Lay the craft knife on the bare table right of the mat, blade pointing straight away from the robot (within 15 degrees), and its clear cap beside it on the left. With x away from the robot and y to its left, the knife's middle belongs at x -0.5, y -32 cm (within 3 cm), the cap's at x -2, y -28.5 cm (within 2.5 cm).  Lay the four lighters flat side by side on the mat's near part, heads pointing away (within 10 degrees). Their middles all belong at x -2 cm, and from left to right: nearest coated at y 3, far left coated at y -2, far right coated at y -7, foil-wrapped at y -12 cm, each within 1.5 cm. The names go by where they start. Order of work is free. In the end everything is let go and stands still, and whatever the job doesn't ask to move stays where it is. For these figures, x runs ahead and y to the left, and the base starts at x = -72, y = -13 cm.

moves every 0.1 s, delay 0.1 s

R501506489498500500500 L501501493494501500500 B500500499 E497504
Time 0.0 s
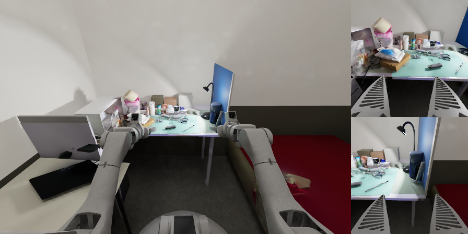C526 R568613440502544590600502497119e555591283 L453614441504544590600500496119e439590284 E500527

R503512477497500500500 L503502486488503500500
R504523457494500500500 L505500476481505501490
R506532443491500500500 L505501467478507502490
R504524461494500500500 L504495482485504502500
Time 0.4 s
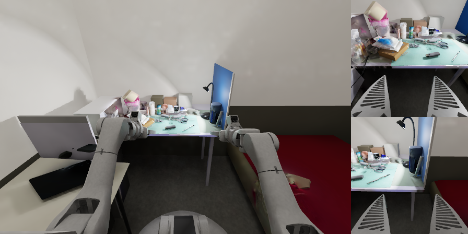C527 R571621430502549587600501497119e557597278 L457621434509561579599498490111e436589292 E500527

R505526456494500501500 L495500473478504506491e424422540
R507532439491500501500 L496503457468507508490e428392554
R508541425489500500500 L492505439460509511485e434361561
R507542424489499500500 L482506423453509514491e448331566
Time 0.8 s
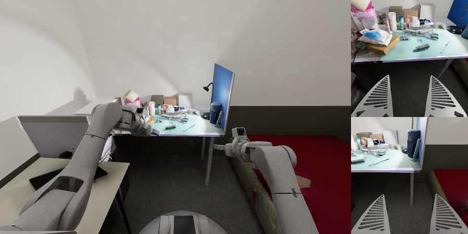C527 R573632409502558582600502497119e558602264 L466621430515571569598498481095e424576302 E500527

R507542424489499500500 L468506410449508518486e468315565
R508542424488500500500 L448504401447505522491e494316561
R507542424488500500500 L428501397447501526486e516326553
R507541423489500500500 L413494400450497528491e539334544
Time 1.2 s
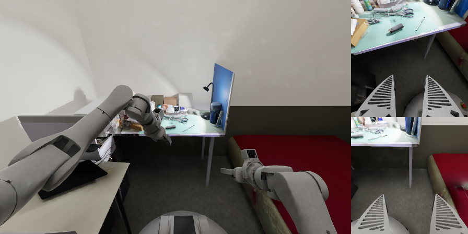C527 R576647380501569572600501497119e560603243 L485627413520588543591500459075e420550316 E500527

R507541423489500501500 L410484408457496530485e554352532
R507541423489500501500 L415474419465496530490e569369521
R507540423489499500500 L427468428473497529486e571392512
R506539424489499500500 L441467435479500528491e570414504
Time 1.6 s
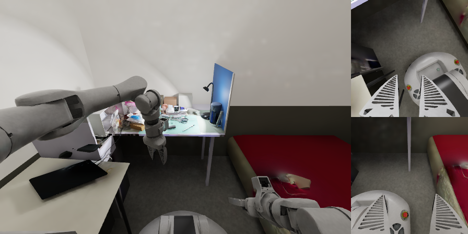C527 R579662350501579562600501497119e561599222 L478634385501600507586502449055e431521327 E500527

R507538424489500500500 L456470441485503526485e564431498
R507538424489500500500 L475475447491506523490e558446493
R507539423489500500500 L494483454496509518486e547457490
R507539422489500500500 L508492461500512512491
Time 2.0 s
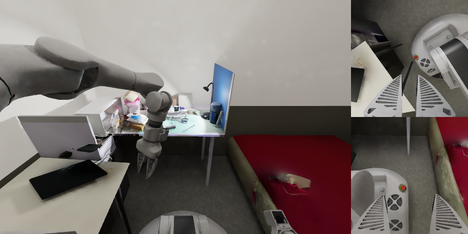C527 R581677321501587550600501497119e562590203 L465629360472595488580516443034e451501327 E500527

R507537426490500501500 L511499463501511509487
R507535430490500501500 L508501463501510508492e533477487
R505526447492500500500 L505501472501508506492e533479486
R503518462494500500500 L506499480502507504500
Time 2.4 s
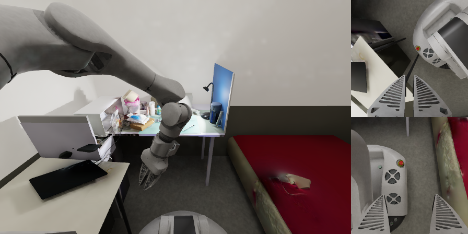C527 R584691294500593538600501497119e563580191 L467629345459591493569526432018e463492323 E500527

R502509481 L504500489501503502500
R502504493e505496496 L501500496e508496496
R502501499e505498498 Le506497497
R503500499
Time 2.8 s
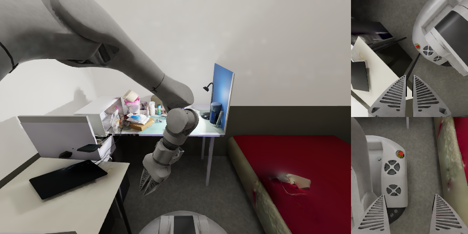C527 R584694287500594534600501497119e564578188 L468629341456590495565528429015e468488321 E500527

R502500500
hold
B505501500
B510501500
B515502499
B519502499
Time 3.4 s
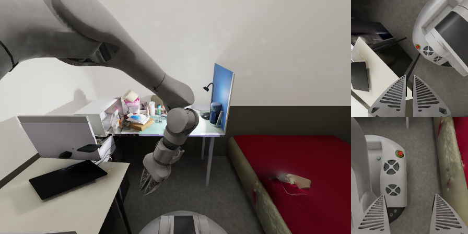C527 R584694287500594534600501497119e564578189 L468629341456590495565528430015e469488321 E500527

B521503499
B522503499
B522504499
B522504500
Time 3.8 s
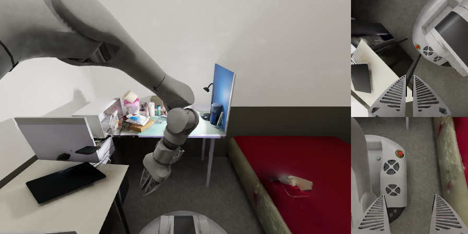C527 R586696290500594534600501498119e566579191 L470630343456590495566528430015e470490322 E500527

B522504500
B522504499
B522503499
B522503499
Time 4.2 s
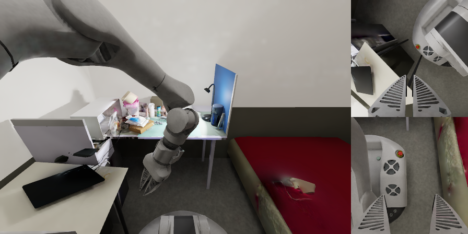C527 R583694285500594534600501497119e563578186 L467628339456590495565528429015e468488319 E500527

B522503499
B522504499
B522504499
B522504499
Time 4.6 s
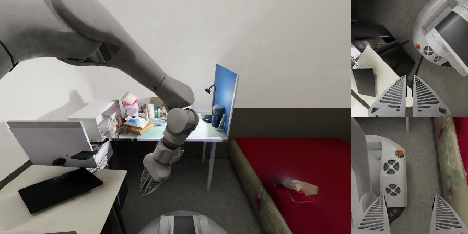C527 R577697285500594534600501496119e556580186 L462631340456590496565528429015e462490319 E500527

B522504499
B522504499
B522504500
B522504499
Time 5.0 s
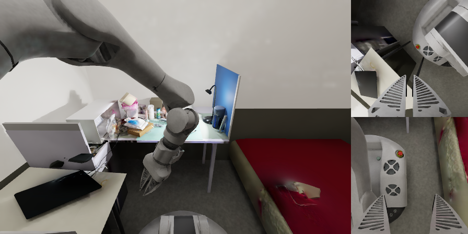C527 R582692286500594534600501497119e562576187 L466626340456590495565528430015e466486319 E500527

B522503499
B522503499
B522503500
B522504500
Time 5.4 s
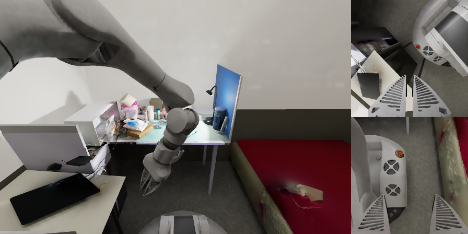C528 R581695283500594534600501496119e560579185 L465629338456590496565528429015e466489318 E500527

B522504499
B522504499
B522504499
B522504499
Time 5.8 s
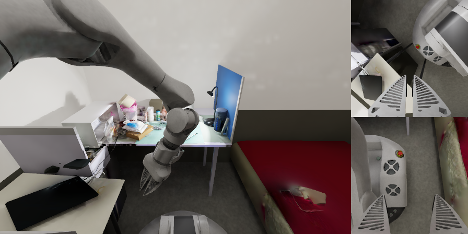C527 R580698289500594534600501498119e561582190 L464633342456590495566528430015e464492321 E500527

B522504499
B522503499
B522503499
B522503500
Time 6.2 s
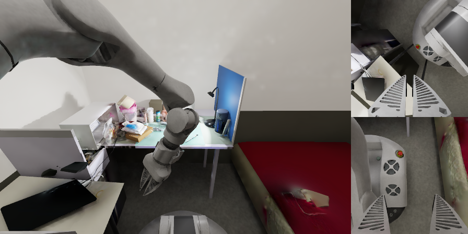C526 R581693285500594534600501497119e560576186 L465627339456590495565528430015e465487318 E500527

B522504500
B522504499
B522504499
B522504499
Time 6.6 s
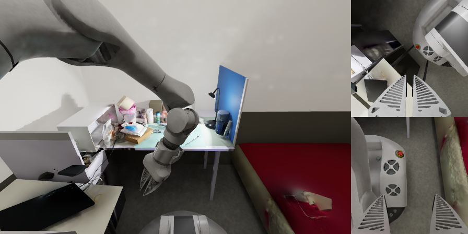C527 R579692284500594534600501496119e558575185 L463626339456590496565528429015e463485318 E500527

B522504499
B522504499
B522504499
B522503499
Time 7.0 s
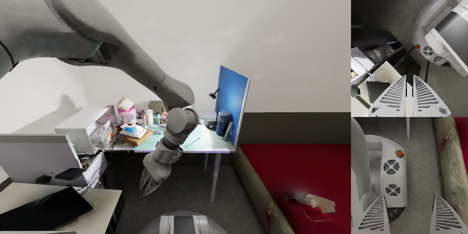C526 R582690287500594534600501498119e562574188 L466625340456590495566528430015e466484319 E500527

B522503500
B522503499
B522504499
B522504499
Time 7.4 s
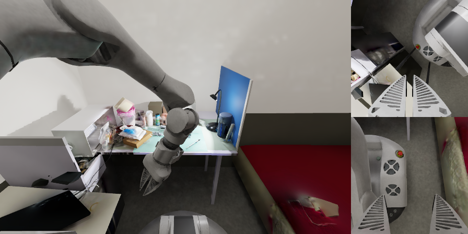C526 R582693287500594534600501497119e562576189 L466627341456590495565528430015e467487321 E500527

B522504499
B522504499
B522504500
B522504500
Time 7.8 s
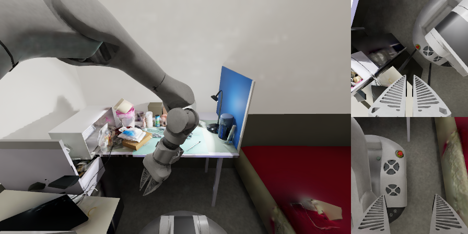C527 R580693286500594534600501498119e560577187 L463628339456590495566528430015e464487319 E500527

B522504499
B522503499
B522503499
B522503499
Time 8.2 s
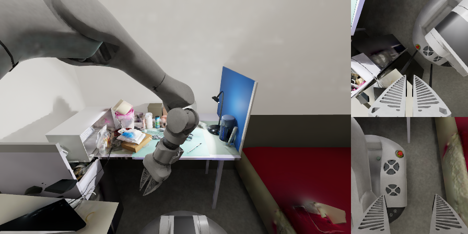C527 R582692287500594534600501498119e563576188 L465626339456590495566528430015e466486318 E500527

B522504500
B522504500
B522504499
B522504499
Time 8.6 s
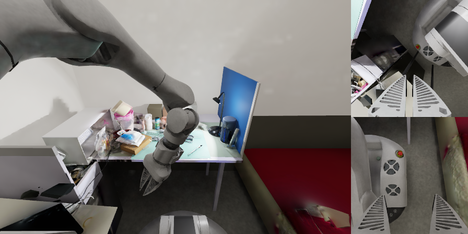C526 R580692289500594534600501498119e560576190 L463627342456590495566528430015e464486322 E500527

B522504499
B522504499
B522504499
B522503499
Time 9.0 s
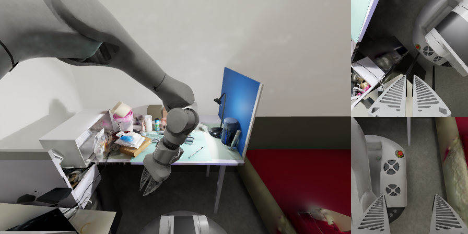C526 R581693286500594534600501497119e561576188 L465627341456590495565528429015e466487320 E500527

B522503499
B522503500
B522504500
B522504499
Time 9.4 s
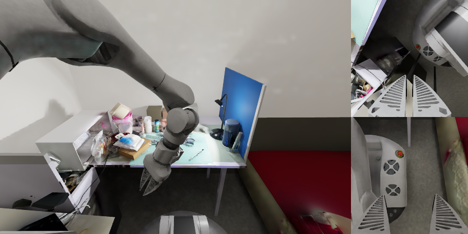C527 R577692286500594534600501497119e557575187 L461626339456590495565528430015e462485319 E500527

B522504499
B522504499
B522504499
B522504499
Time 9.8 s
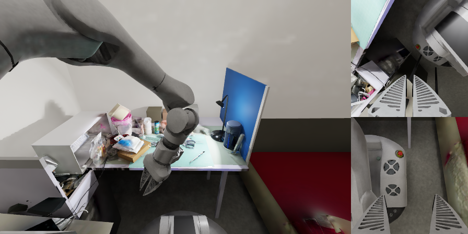C526 R583691290500594534600501498119e564575191 L467625344456590495566528430015e468485323 E500527

B522504500
B522503500
B522503499
B522503499
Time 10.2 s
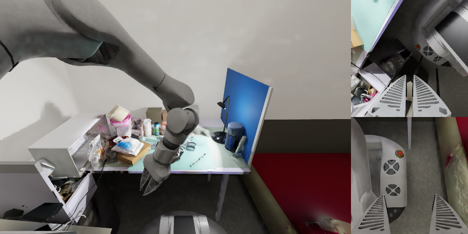C527 R580694284500594534600501496119e558577185 L464628339456590496565528429015e464488318 E500527

B522504499
B522504499
B522504499
B522504499
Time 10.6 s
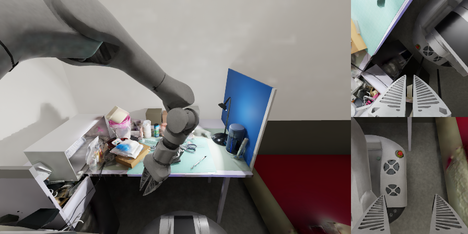C526 R583694287500594534600501497119e564577188 L467628340456590495566528430015e468487320 E500527

B522504499
B522504499
B522504500
B522504500
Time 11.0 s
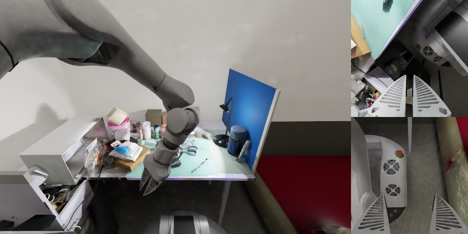C527 R584696282500594534600501498119e565579183 L468630335456590495566528430015e468490314 E500527

B522503499
B522503499
B522503499
B522504499
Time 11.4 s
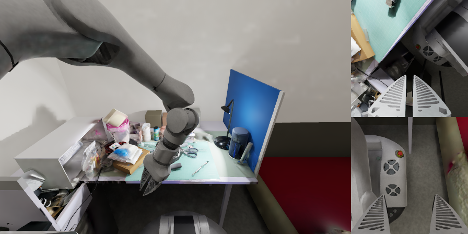C527 R582694286500594534600501497119e562577188 L466628340456590495565528430015e466487319 E500527

B522504499
B522504499
B522504499
B522504500
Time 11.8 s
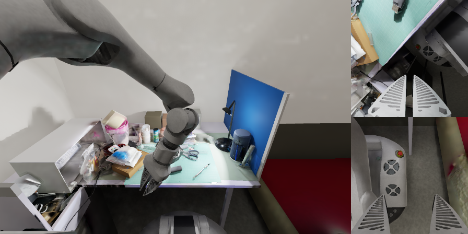C526 R585694287500594534600501498119e566578188 L469629340456590495566528430015e470488319 E500527

B522504500
B522504499
B522503499
B522503499
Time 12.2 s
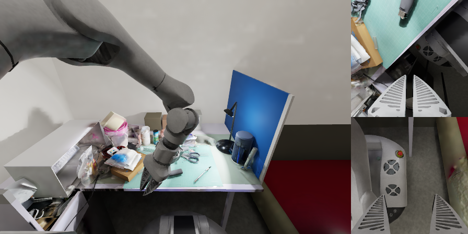C527 R580693287500594534600501497119e560577188 L464628341456590495565528430015e464487320 E500527

B522503499
B522504500
B522504500
B522504499
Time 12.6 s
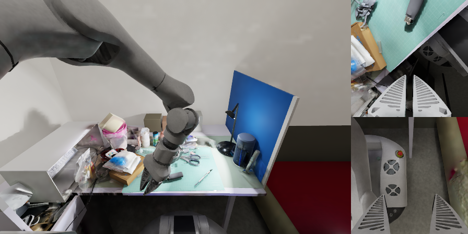C527 R580693284500594534600501497119e559576185 L464627339456590496565528429015e465486318 E500527

B522504499
B522504499
B522504499
B522504499
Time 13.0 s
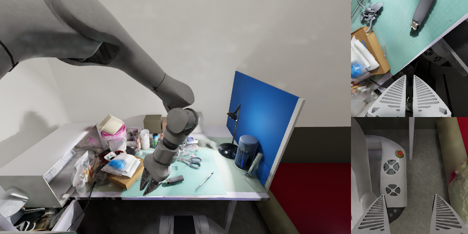C526 R583693284500594534600501497119e562577186 L467627338456590495565528430015e467487318 E500527

B522504499
B522503499
B522503499
B522503499
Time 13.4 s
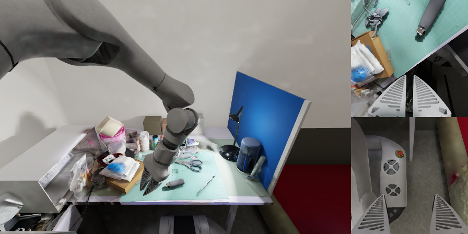C526 R582693285500594534600501497119e562576187 L467627340456590495565528430015e467486319 E500527

B522504499
B522504500
B522504500
B522504499
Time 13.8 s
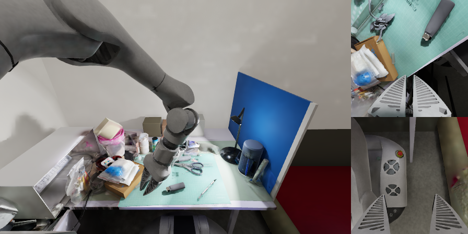C527 R586693283500594534600501498119e567576184 L469627335456590495566528430015e470486315 E500527

B522504499
B522504499
B522504499
B522504499
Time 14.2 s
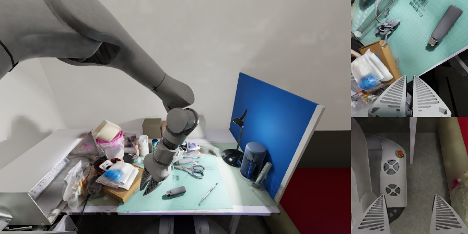C527 R580695284500594534600501497119e560578185 L465629338456590495565528429015e465488318 E500527

B522504500
B522503500
B522503499
B522503499
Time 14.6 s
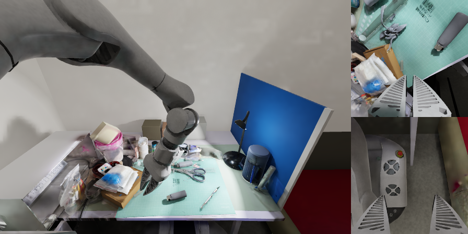C527 R583694285500594534600501497119e564577186 L467628339456590495566528430015e468487318 E500527

B522504499
B522504499
B522504499
B522504500
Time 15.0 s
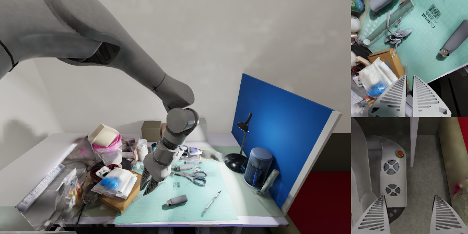C526 R583694286500594534600501498119e564577188 L467628340456590495566528430015e467487319 E500527

B517503500
B512503500
B507502500
hold
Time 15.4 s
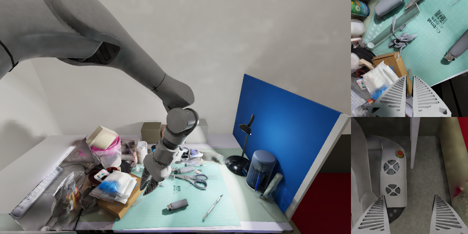C527 R583690286500594534600501497119e563574187 L467624340456590495565528430015e467484319 E500527

hold
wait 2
L500502500499501502500
L500505500498502504500
L498509498496502505500
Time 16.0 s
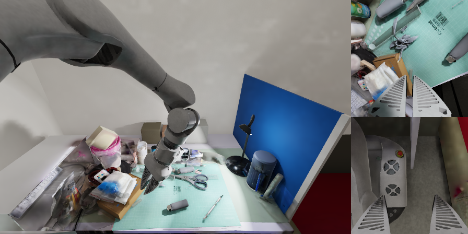C527 R583690286500594534600501497119e563574187 L467625341455589496565529429015e469485319 E500527

L498511498495502505500e534518494
L496513497496502504500e531514493
L497512500498503503500
L493512499
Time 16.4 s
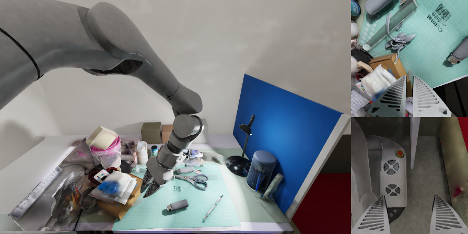C527 R583690286500594534600501497119e563574187 L466629340450586492562529427015e478491318 E500527

L491513497
L492512497
L493512497
L494510498
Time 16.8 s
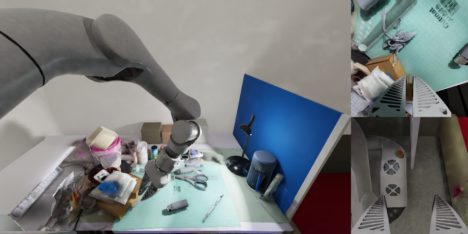C527 R583690286500594534600501497119e563574187 L463633340449586492560529426015e478494319 E500527

L495509498
L495508498
L495508498
L496505498
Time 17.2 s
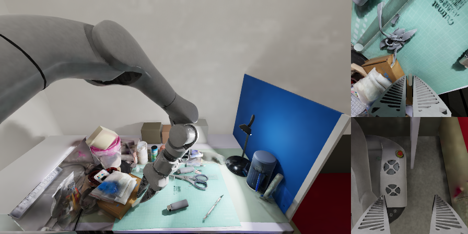C527 R583690286500594534600501497119e563574187 L461636340449586492561529426015e477496320 E500527

L497504498
L498502499
L499502499
L499501499500500500492
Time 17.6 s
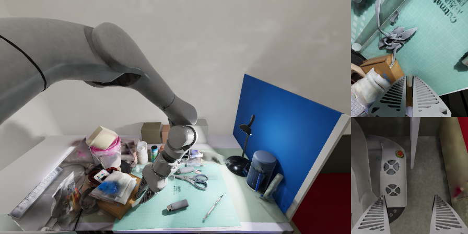C527 R583690286500594534600501497119e563574187 L461637339449586492561529426015e477497320 E500527

L499501499500500500492
hold
hold
hold
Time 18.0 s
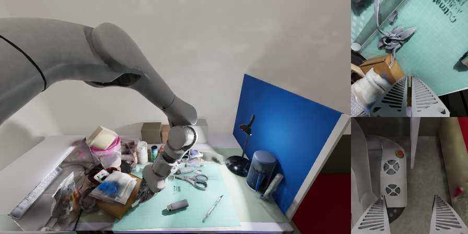C527 R583690286500594534600501497119e563574187 L461638339449586492561529426007e477496320 E500527

hold
L503489496
L507477492
L529474492500514500500
L550478493499527499500
L560488493497537499500
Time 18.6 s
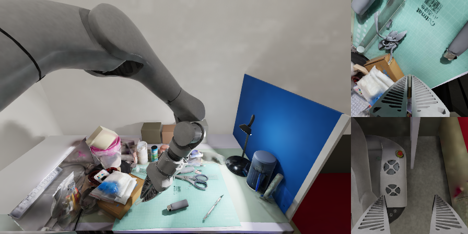C527 R583690286500594534600501497119e563574187 L469631337450586497552528419007e480491317 E500527

L561495496496542500500
L564500491495544501500
L564502489495544502500
L563503488495543502500
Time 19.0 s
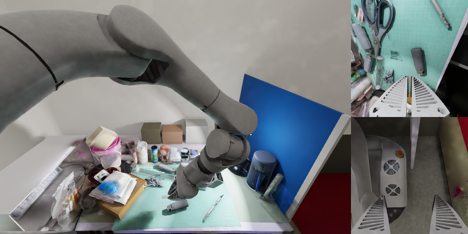C527 R583690286500594534600501497119e563574187 L495627338457587524497525403007e489491312 E500527

L562504488494543503500
L568500490495546503500e516491483
L577498491496551504500e508500493
L586498489497557505500
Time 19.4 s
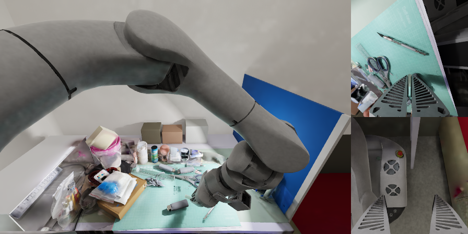C527 R583690286500594534600501497119e563574187 L515629337471588537452520415007e495492308 E500527

L597497486497563506500
L610497481497570507500e501510503
L619495477497577508500e501506502
L606499477499574510500e500510504
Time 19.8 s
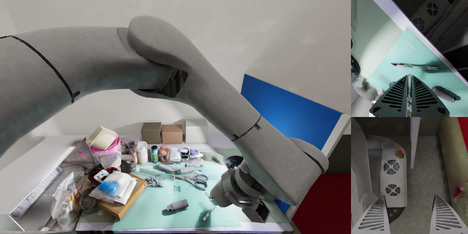C527 R583690286500594534600501497119e563574187 L536630339488589543423518439007e496494308 E500527

L588504480502569512500
L557513486504553511500e500525508
L529522492505534509500e500533510
L509521495503516506500e498530510
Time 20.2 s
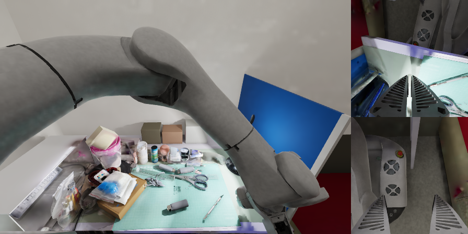C527 R583690286500594534600501497119e563574187 L562633336508589545401513492007e496498309 E500527

L500515493499504502500
L501506496
L501504499
L502502500e496509505
